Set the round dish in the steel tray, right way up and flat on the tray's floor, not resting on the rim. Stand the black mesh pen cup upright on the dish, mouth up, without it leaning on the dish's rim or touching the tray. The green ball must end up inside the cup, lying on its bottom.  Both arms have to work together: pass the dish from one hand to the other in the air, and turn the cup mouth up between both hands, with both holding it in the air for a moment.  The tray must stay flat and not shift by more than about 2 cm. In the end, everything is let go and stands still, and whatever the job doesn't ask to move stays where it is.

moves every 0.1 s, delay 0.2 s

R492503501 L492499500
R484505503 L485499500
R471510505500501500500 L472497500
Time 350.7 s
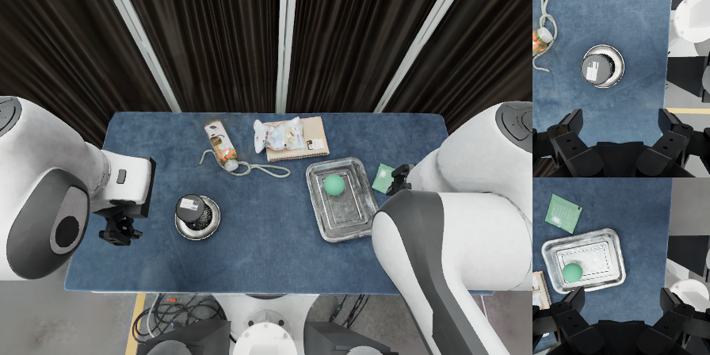C568 R560646285502600501498501400085e558561165 L435644288502600503498503400085e432562167

R458515508500503501500 L460496500
R453518509499503501500 L456496499
R451522509499504501500 L453495498
R451524509498504501500 L454496498
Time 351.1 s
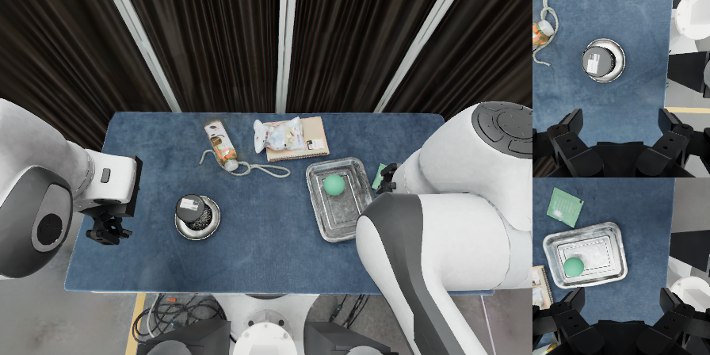C568 R554646286502600502498502400085e557561166 L429644288503600504499504400085e432562167

R450524510499504501500 L453495498
R461519508498503501500 L464497498
R461518508498503501500 L464497499497501501500
R459517509498504501500 L462498499497502501500
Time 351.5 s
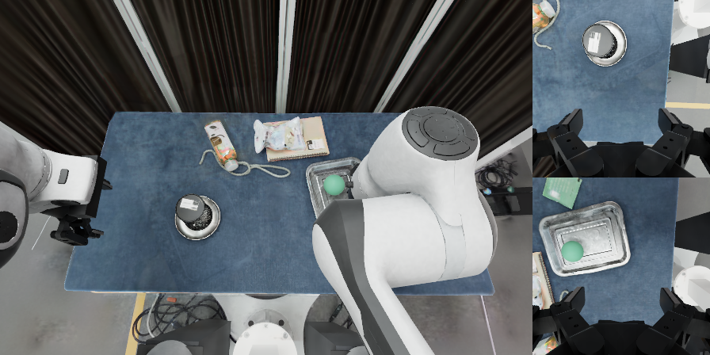C568 R541651288502600502496502400085e557559170 L416642288503600505499505400085e433562167

R453518512499504501500 L457498499497502501500
R460516510499504501500 L464499499497501501500
R458517510498503501500 L463499499496501501500
R456517510498504501500 L463499499496501501500
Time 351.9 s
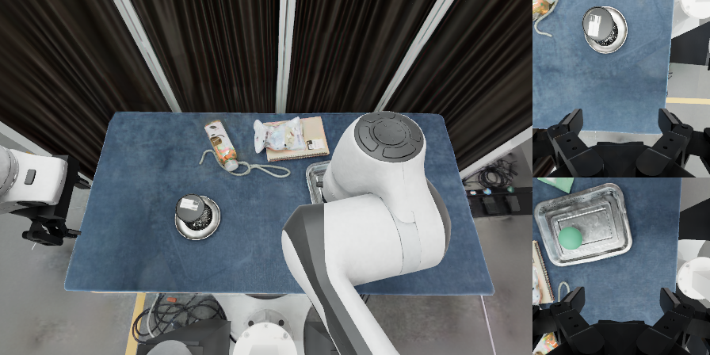C568 R530655290502600502495502400085e556557176 L405641288502600506499506400085e432561168

R451519512498504502500 L460498500496502501500
R459516510498504502500 L467499499496502500500
R457517510498503502500 L473500499496501500500
R456518510498504501500 L478500499496501501500
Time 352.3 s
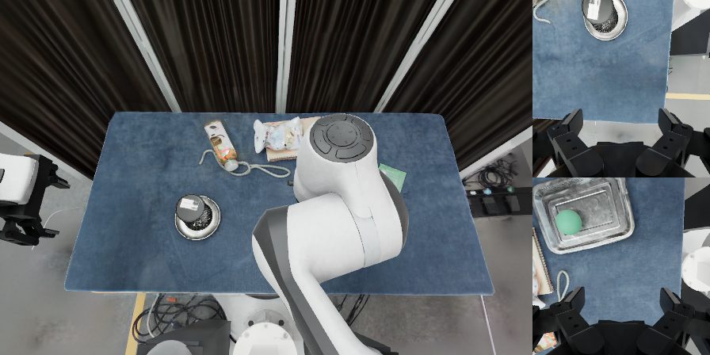C568 R519659292502600502493503400085e554555182 L396640288502600506499506400085e432560171

R450519511498504501500 L480500499497501501500
R458517509498503501500 L484501498497502501500
R457518510498503501500 L488501498497502501500
R456519511498504501500 L492502498497501501500
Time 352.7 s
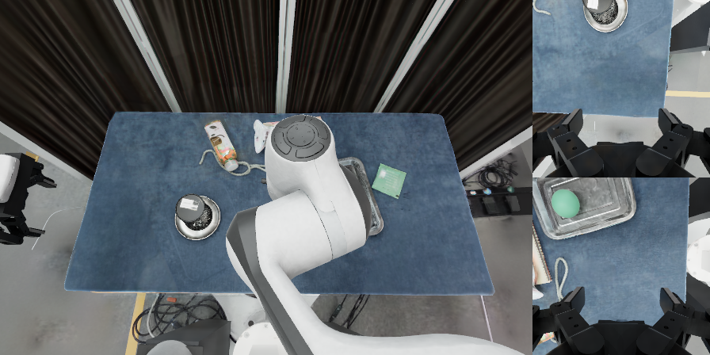C568 R508662294502600502491502400085e552554190 L390639288502600506499506400085e431559173

R452520512498504501500 L494502498497501501500
R461518511498503500500 L495502498497501500500
R459519511498503500500 L495502498497501500500
R458520512499503500500 L495502498497501500500
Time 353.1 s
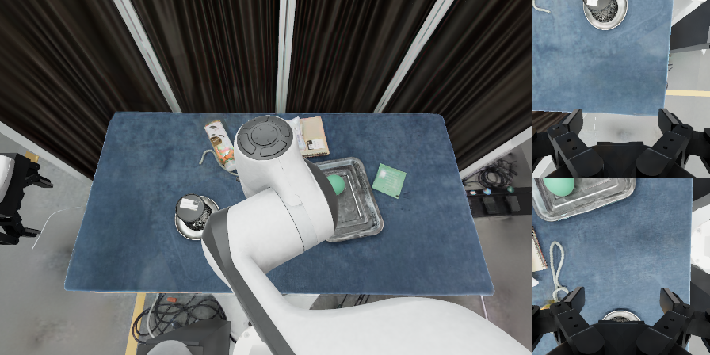C568 R497666296500600501488501401085e550554198 L389639288502600506499506400085e431559174

R452521513499503500500 L496501499
R460518510 L498501500
R458519510498503500500
R456520512498503500500
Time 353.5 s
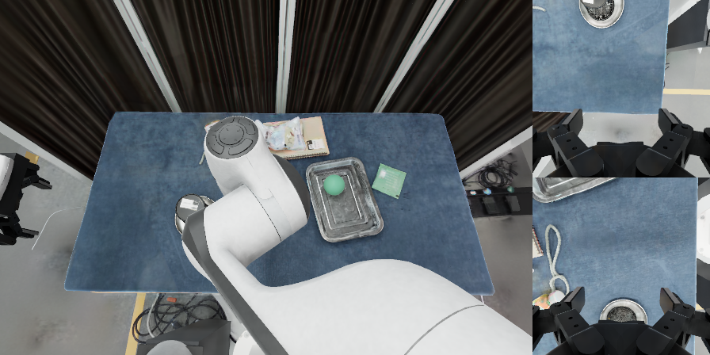C568 R486669298500600501487501401085e547554207 L388640288502600503498503400085e431558175

R452521513499503500500
R459519511
R457521511499503500500
R455521511499503500500
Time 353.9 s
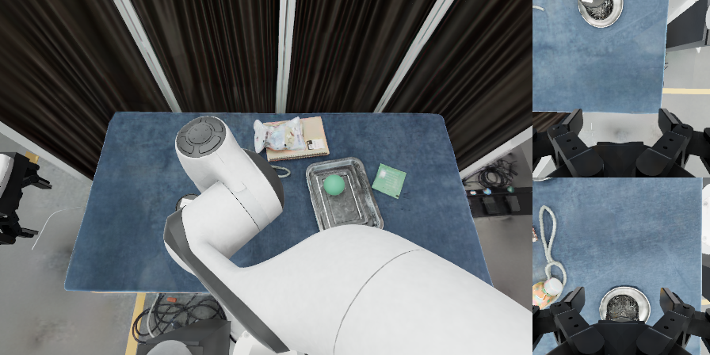C568 R477672299501600501485501401085e545556216 L387640288502600502498502400085e431558176

R450522512499503500500
R458519510499503500500
R456521510498503500500
R456521511498503500500
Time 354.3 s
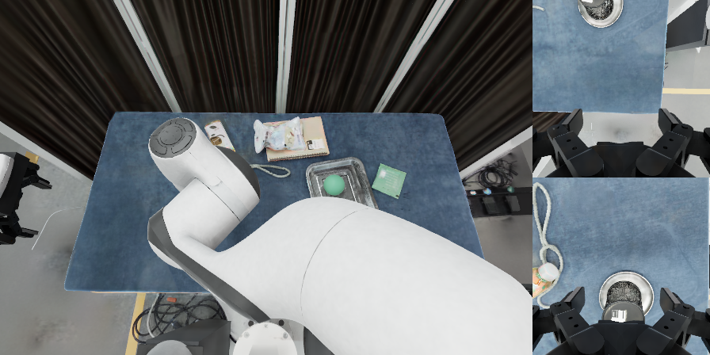C568 R464676302500600501484501401085e541560226 L387640288502600502498502400085e431558176

R452522512498504499500
R461520511498503499500
R463520510498503498500
R468519510498503498500
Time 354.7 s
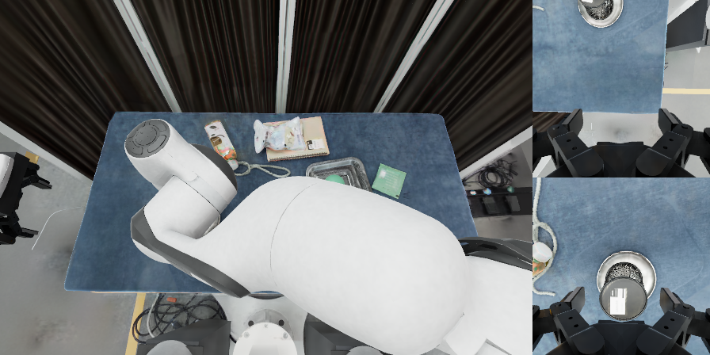C568 R452680303499600501482500402085e537564235 L387640288502600502498502400085e431558176

R470517510499503498500
R473516509499503498500
R477515508499502497500
R482513507499502497500
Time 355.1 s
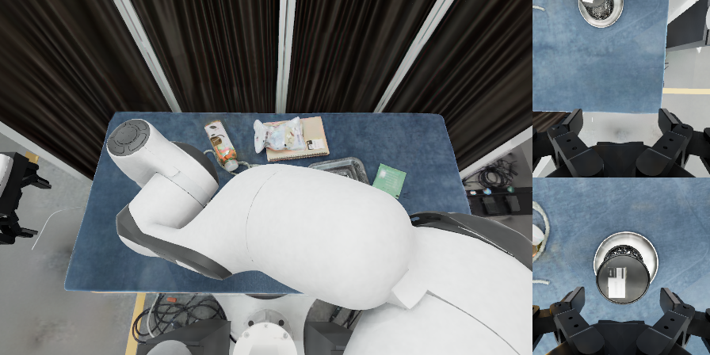C568 R443683305498600500480499402085e532569241 L387640288502600503498503400085e431558176

R485512507499502497500
R487511506500502498500
R488510506500502498500
R489510505500502497500
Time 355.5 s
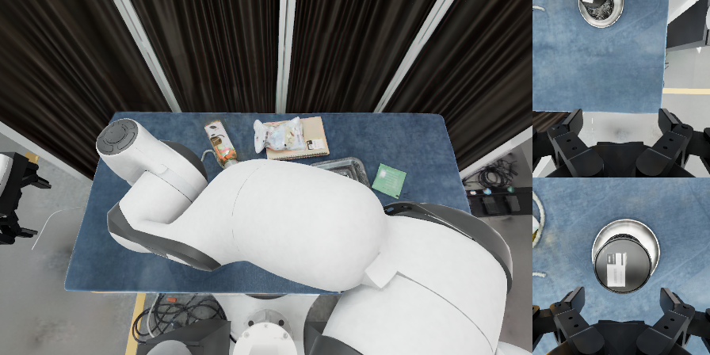C568 R438685306498600499480499402085e529573244 L387640288502600503498503400085e431558176

R489510505500502497500
R490510504500502497500
R492509504
R495508503
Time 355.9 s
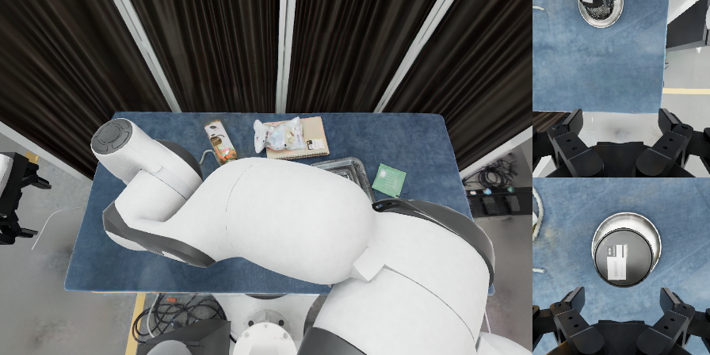C568 R435686307498600499479499402085e527574246 L387640288502600503498503400085e431558176

R497507503
R499507503
R499507503
R499507502
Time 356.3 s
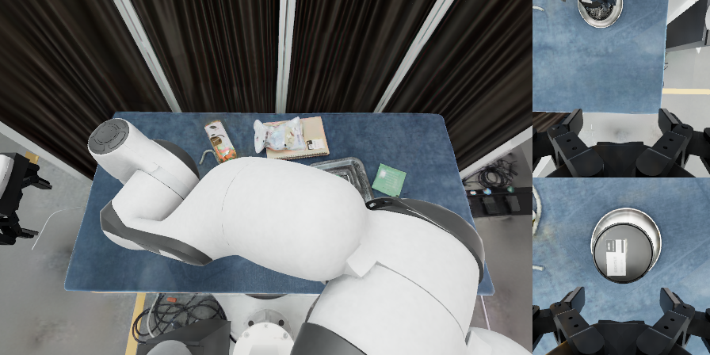C568 R434687307498600499479499402085e526576246 L387640288502600503498503400085e431558176

R498506502
R498505501
R499503501
hold
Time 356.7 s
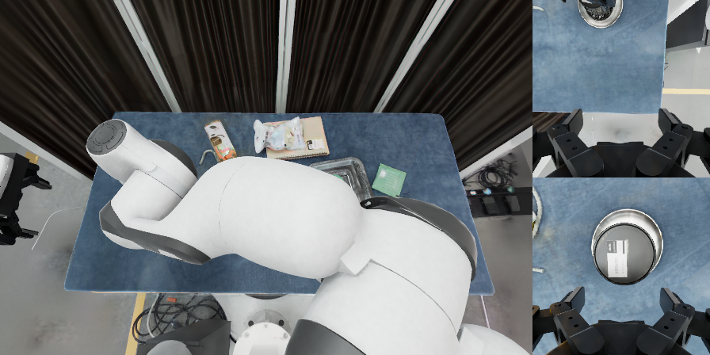C568 R434688307500600499478499403085e525577247 L387640288502600503498503400085e431558176

hold
R501498500
R501498499
R501498499
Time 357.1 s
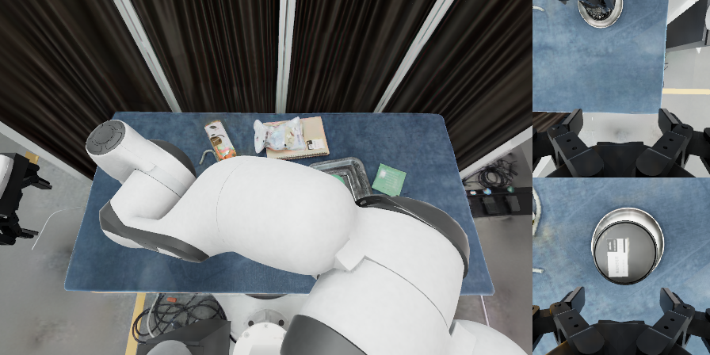C568 R434689308501600499477499403085e525578248 L387640288502600503498503400085e431558176

R501499499
R501499499
R501499499
R501499499
R501503498
R501508498
R500519497
R500530497
R501534497
R500535497
R503526498
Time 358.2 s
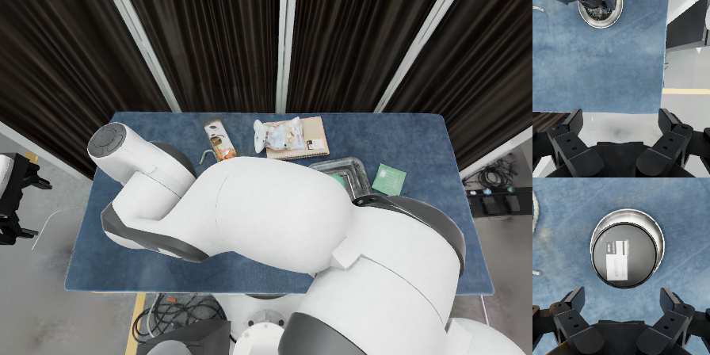C568 R434692307502600499478499403085e524578248 L388640288502600503498503400085e431558176

R505517499
R509509499
R511504498
R516502497
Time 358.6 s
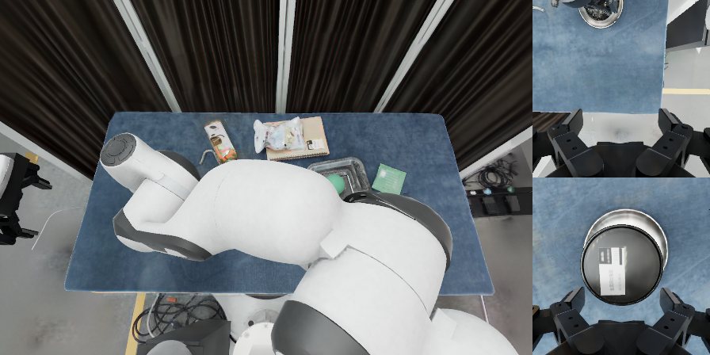C568 R436699306503600498478499403085e523581250 L388640288502600503498503400085e431558176

R521500495
R524498495
R526497494
R522496494
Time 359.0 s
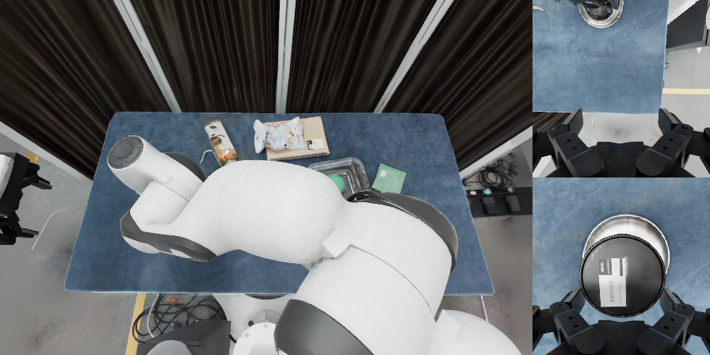C568 R438701306503600498477499403085e524580250 L388640288502600503498503400085e431558176

R518496494501499503500
R513497494501498503500
R509497495500498503500
R506498495500498503500
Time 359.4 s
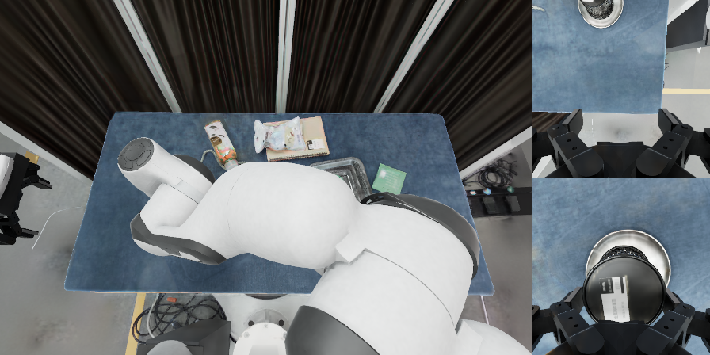C568 R443700306503600499476500403085e526577248 L388640288502600503498503400085e431558176

R504498496500498503500
R504498496500498503500
R503498497500498503500
R504498497500499503460
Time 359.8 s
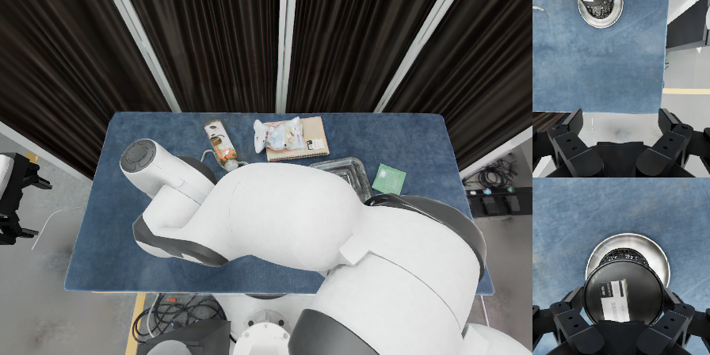C568 R444700305503600499477500403085e527576248 L388640288502600503498503400085e431558176

R503498497499500502460
R501498497499500501460
R500499498499500500460
R498500499500500500460
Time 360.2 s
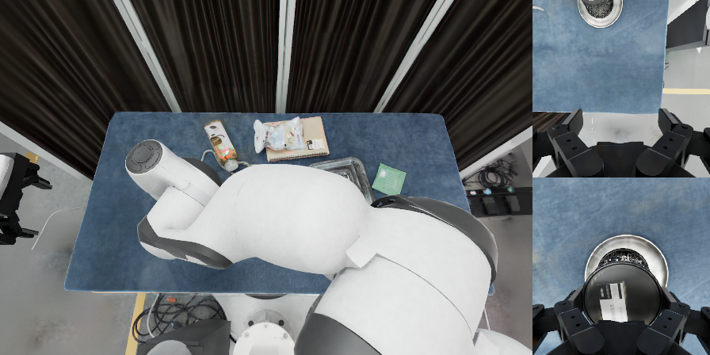C568 R445700305501600500478500403079e528575247 L388640288502600503498503400085e431558176

R497500500500500500460
R498500500
hold
hold
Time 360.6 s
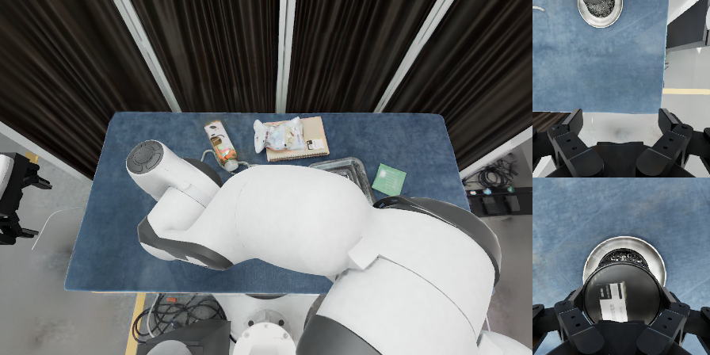C568 R446700304500600499478499402079e529575247 L388640288502600503498503400085e431558176

hold
R499495501
R499489501
R504477502501500503490 L505500500499497500500
R509466502502500506490 L509500501498495499500
R521460503503501511490 L519501503496489498500
R532458503505501516490 L528501504494485497500
R533468501505501513490 L525501502493487497500
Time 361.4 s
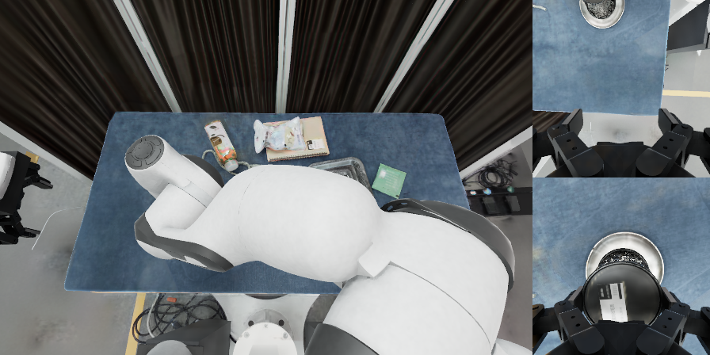C568 R445694305496600500477499403079e531572244 L389640288503600503501503400085e431558176

R539471499506501514490 L528501503492485496500
R539471497507501515490 L530501503491483496500
R532476495506500513490 L525500503492485496500
R537475497507500514490 L528499505491484496500
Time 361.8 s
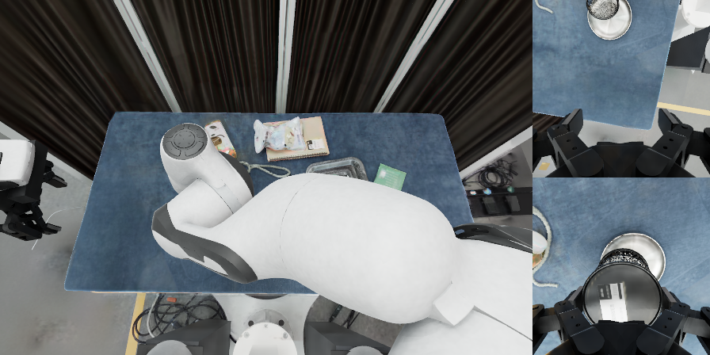C568 R452684308479598503476498403079e539564236 L397641289506600500516499401085e432558177

R538475498507501515490 L530498506490482496500
R531480498506500512490 L522497505491486497500
R525486498506500507490 L515496505493490498500
R526488498506500508490 L518496505492488497500
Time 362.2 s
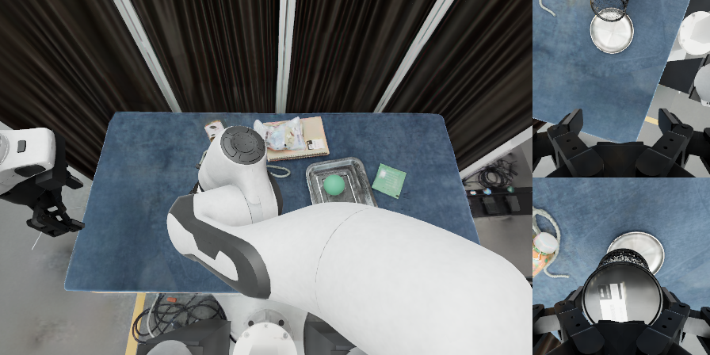C568 R460677308462592508474498403079e544559226 L406642290511599495533492406085e432557180

R518492497505500507490 L514496504494491497500
R528491500506500511490 L521496505492487496500
R525492501505500510490 L518496504493489497500
R532490502506500513490 L525497505492486496500
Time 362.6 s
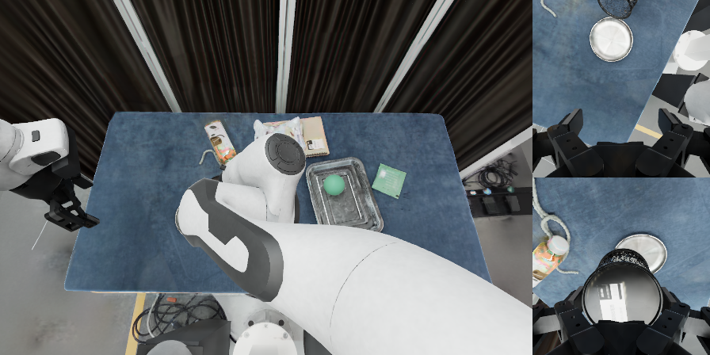C568 R467674308453588513473499404079e545556218 L411642291515599493543487411085e433556182

R538489502506499516490 L530497507491484496500
R532489500505498515490 L526497506491486496500
R535488501505498516490 L529498507490484496500
R536486501506499518490 L531498507490483496500
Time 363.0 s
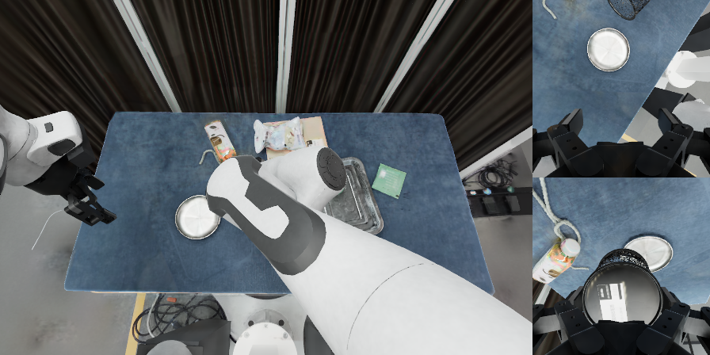C568 R477673309443580519471501404079e546555212 L419643292520597490555481419085e433556184

R528487500505499517490 L526497507491485496500
R532487501506499518490 L528497507491484496500
R534486501506499520490 L531497507491483496500
R528487500505498517490 L526497506492485496500
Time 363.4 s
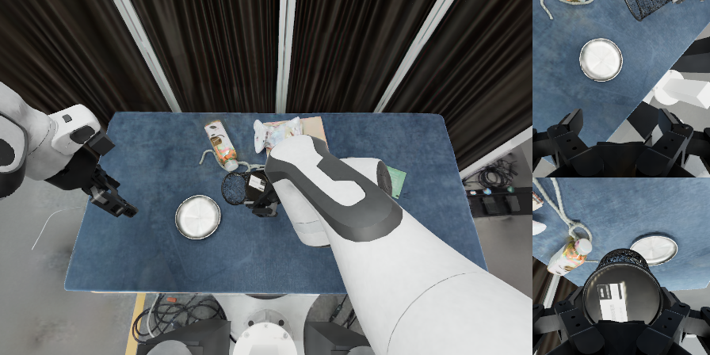C568 R489671311431569523469501405079e548554208 L427643294526596488567473431085e434555187

R532487502506499518490 L529497507491485496500
R534486502506499520490 L532498507490483495500
R527486502506499518490 L527498506491486496500
R532487503506500519490 L530498507491485496500
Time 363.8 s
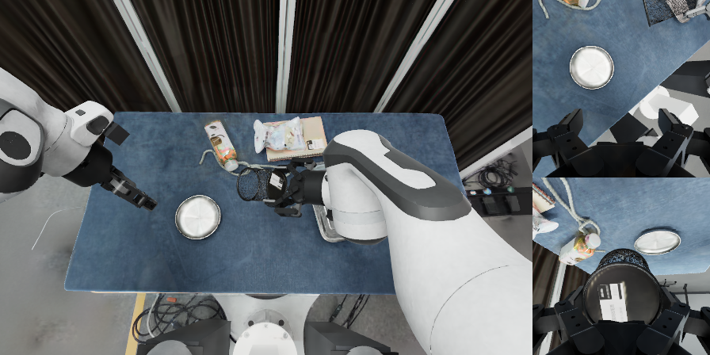C568 R500669312421555526469501405079e551554208 L435643295532594487577466445085e434555188

R534488504506500521490 L532498508491483496500
R527491504505499518490 L527498507492485496500
R532494506505499520490 L531499508492483496500
R535495506505499521490 L534500510492481495500
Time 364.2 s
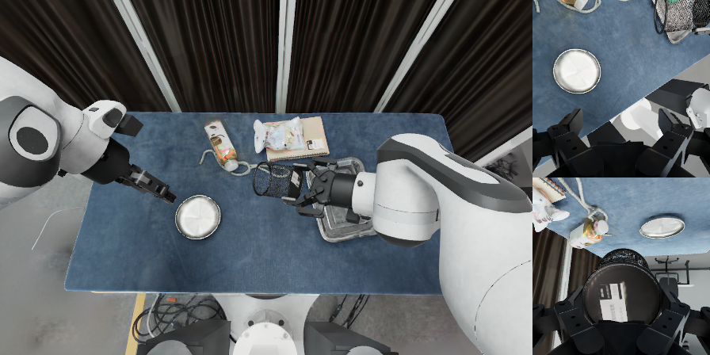C568 R510665312413539531467501406079e555554210 L444644297539591486583459462085e435554190

R526497504504498517490 L527501509494485496500
R523499504503497513490 L530503508493484496500
R517499505503496511490 L533504508492482496500
R508497505502495508490 L539504509491478495500
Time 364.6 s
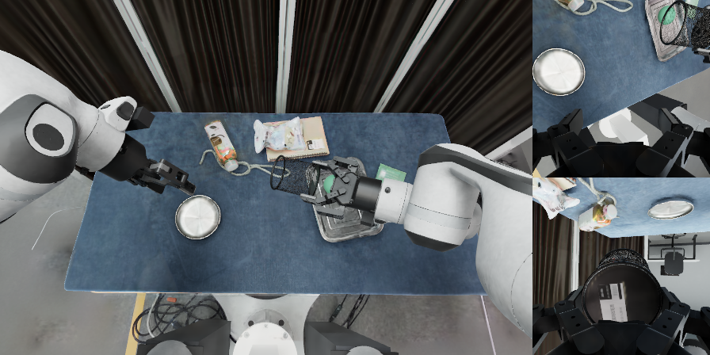C568 R519663313409524535464500407079e560555216 L452643298545588488586453478085e435554191

R503498505501495506490 L543505509491477495500
R500499503501495504490 L544505509491476495500
R498499502501495503490 L544505508491476495500
R499499501501496503490 L544505508490475495500
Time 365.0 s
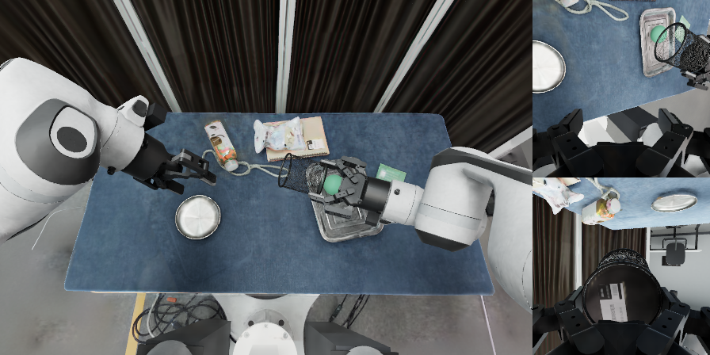C568 R524663314408517536463500407079e563556220 L464643301553585491585447503085e436554191

R499499501500496502490 L543504508490475495500
R500500502500497502490 L541504507491477495500
R500501502 L536503506493480496500
L530503505494483497500
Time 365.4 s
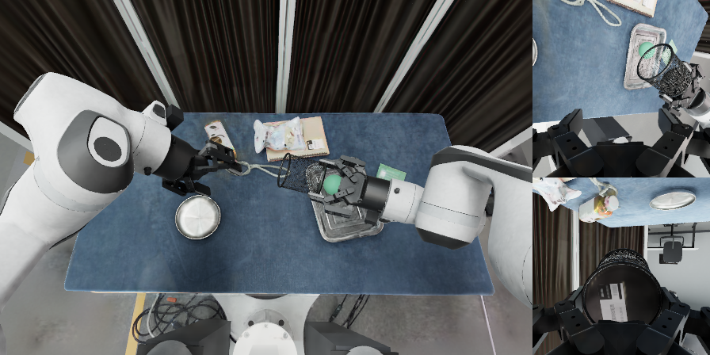C568 R524662314407515534466500406079e564556222 L477645303559581498578444530085e437554191

L519502503496489498500
L516501503497491498500
L513500503498492498500
L514500503498492498500
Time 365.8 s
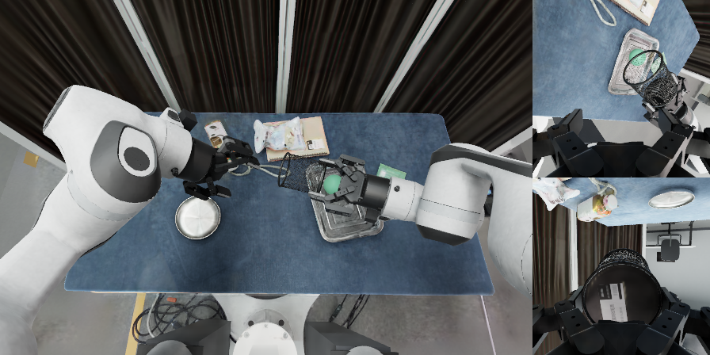C568 R524663315407514533467499406079e565557224 L486645305562579502569444546085e438554191

L514501502498493499500
L513501501498494499500
L513501501498494499500
L512501501499495499500
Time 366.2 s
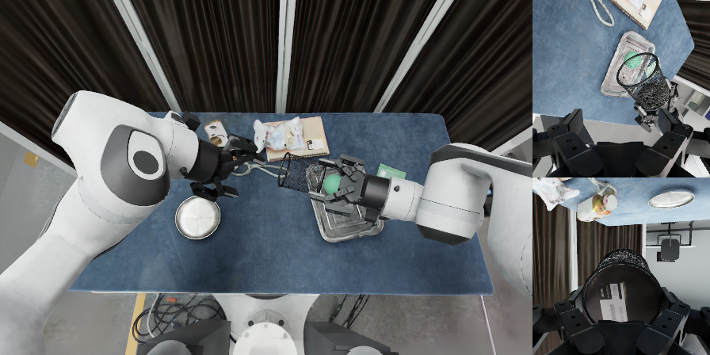C568 R524663315406514533467499406079e565557224 L489645306563577505564444553085e439554191

L511501501499496499500
L508501500
L505501500
L503501500
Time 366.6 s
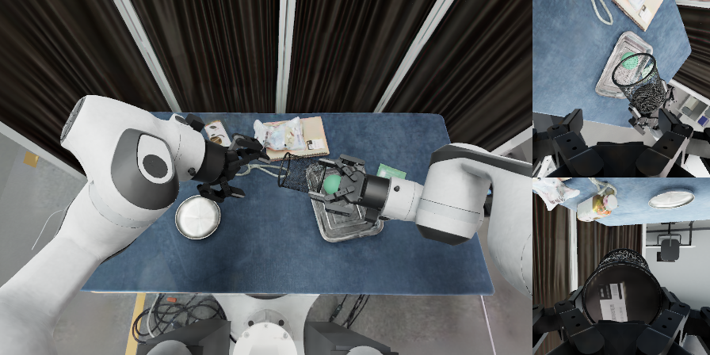C568 R524663315406514533467499406079e565557224 L492646306564577507560444557085e439555191

L503500500
L503500500
L503500500
L502500500
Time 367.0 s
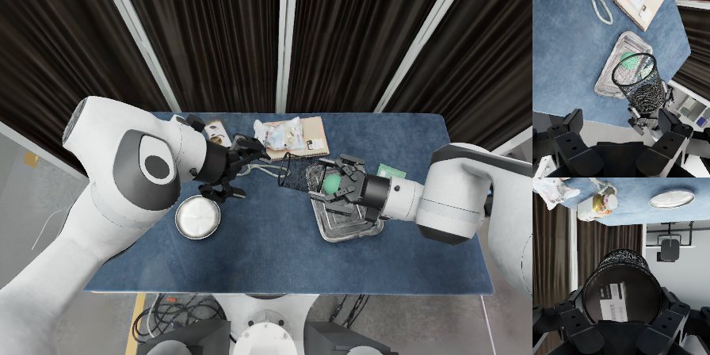C568 R524662315407514533467500406079e565557224 L493646306564577507560445558085e439555191

R499501498
R500501498
hold
hold
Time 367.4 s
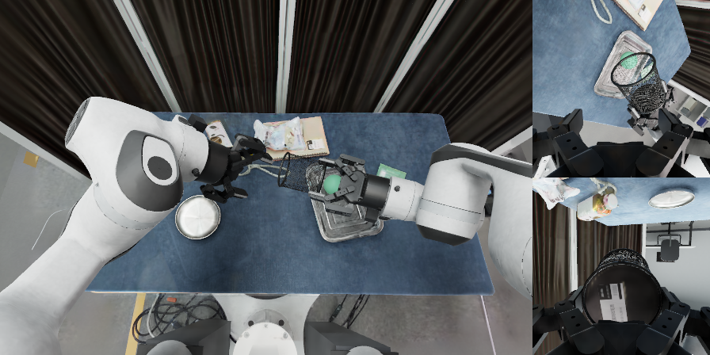C568 R524662314406514533467500406079e565557223 L493646306564577508560444558085e439555191

hold
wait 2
L513501503498492499500
L526501505495485497500
L535505506493480496500
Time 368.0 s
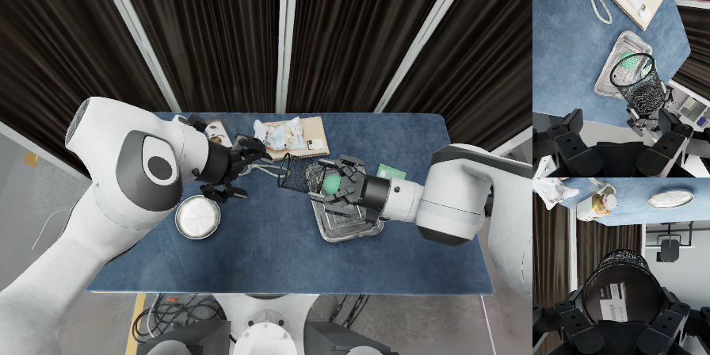C568 R523662314407514533467500406079e565557223 L493646306564577508559444558085e439555190

L537507505492480495500
L529508504492483496500
L521511505493485497500
L515512507494487497500
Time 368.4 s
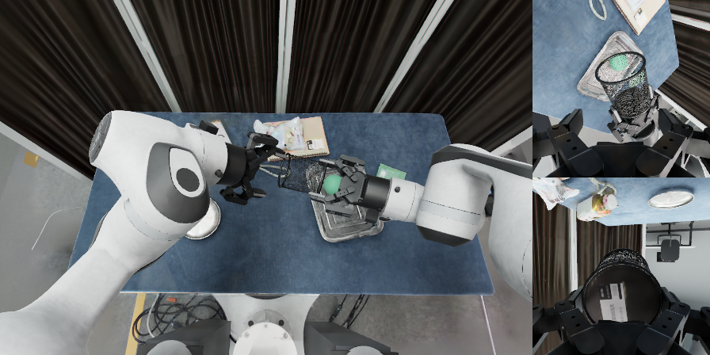C568 R524662314407514533467500406079e565557223 L503646308565574516545445570085e441555190

L513513507495489497500
L511512506495491498500
L511511505495492498500
L508508504496494499500
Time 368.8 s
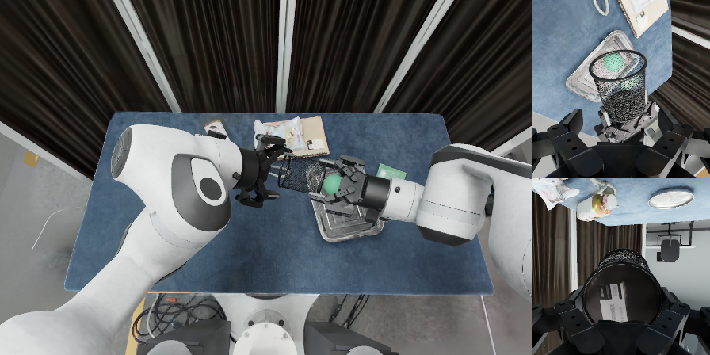C568 R524662314407514533467500406079e565557223 L507649309565573521534448578085e441554192

L509507504497495499500
L509507505497495499500
L510507505497494498500
L508506504498496498500
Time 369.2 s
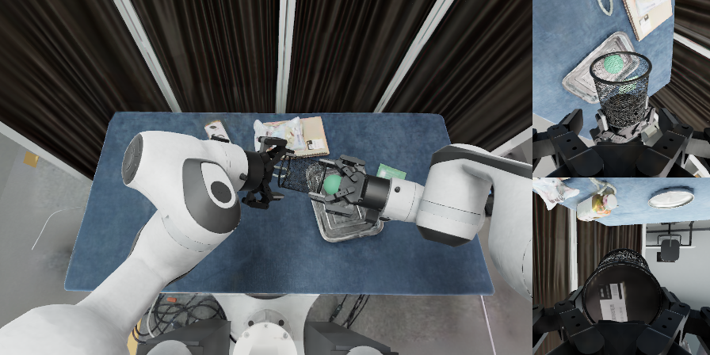C568 R524662314407514533467500406079e565557223 L509651309564573523529450582085e442554194

L507504504498497499500
L505503503
L504501503
L504501503
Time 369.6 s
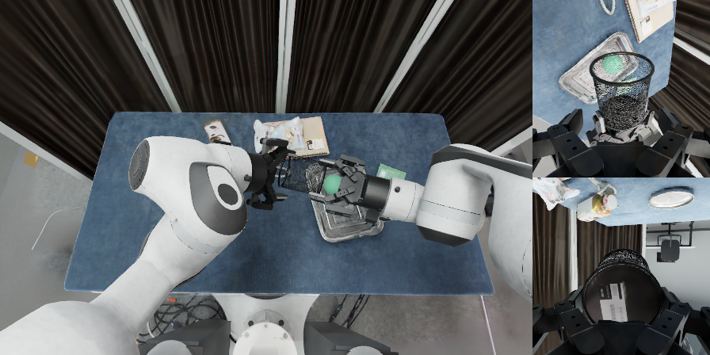C568 R524662314407514533467500406079e565557223 L510652310564573524525451583085e442554195

L504500503
L504500503
L504500503
L503499503
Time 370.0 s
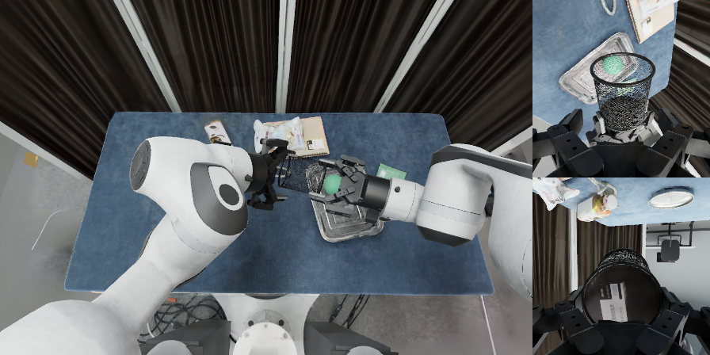C568 R524663314407514533467500406079e565557223 L510653310564573524524451584085e442554196

L502499502
hold
hold
hold
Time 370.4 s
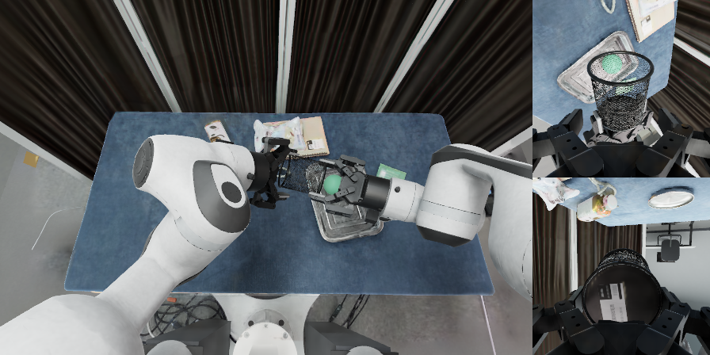C568 R524663314407514533467499406079e565557223 L511653310564573524524451584085e442554197

hold
L502504501
L505507501
L512514503
L518520505501500501500
L521522507
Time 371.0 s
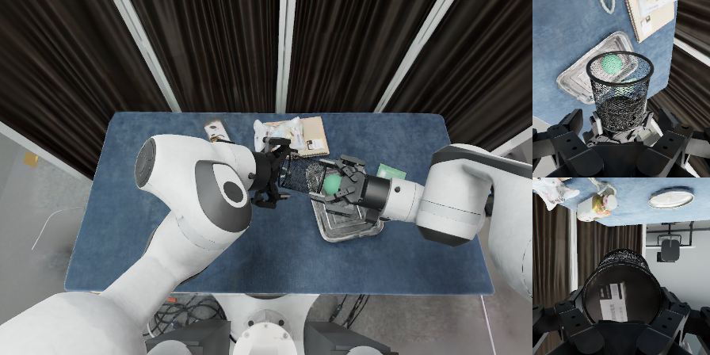C568 R524663314407514533467499406079e565557223 L512653311563573524524451584085e443554198

L521522508
L518519508
L514516509
L511513509
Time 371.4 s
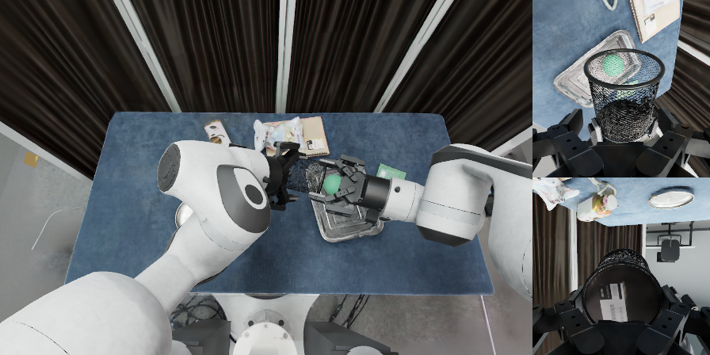C568 R524663314407514533467499406079e565557223 L517659311562574525524452585085e444554204

L510511508
L508509506
L508509505
L507508504
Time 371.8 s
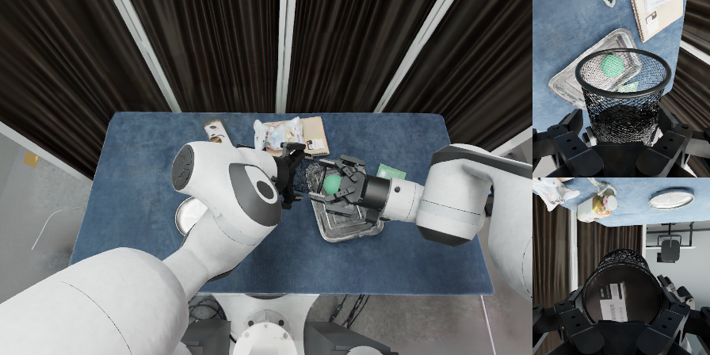C568 R524663314407515533467499406079e565557223 L520663313562574525524452585085e445554211

L507509504
L506508503
L506507503
L504505502
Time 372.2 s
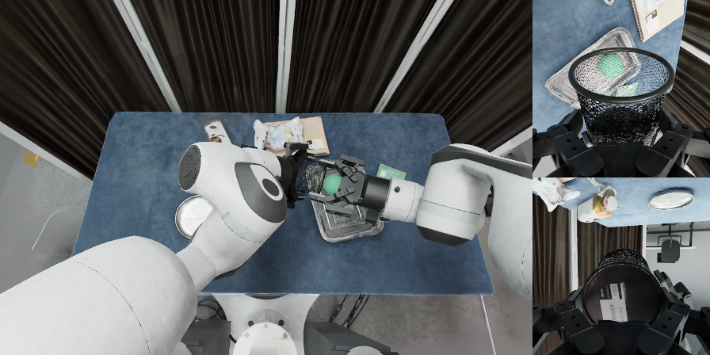C568 R524663314407515533467499406079e565557223 L522665314562574525523452585085e445555214

L503504502
L502502501
hold
hold
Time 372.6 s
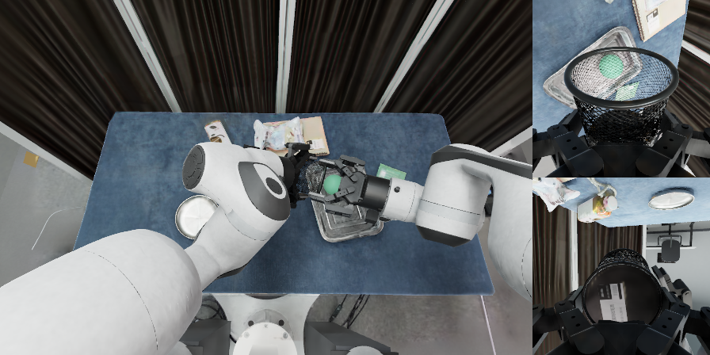C568 R524663314407515533467499406079e565557223 L523666314562574525523452585085e446555216

hold
L500501501501501500460
L500501501501501500460
L500501500500501500460
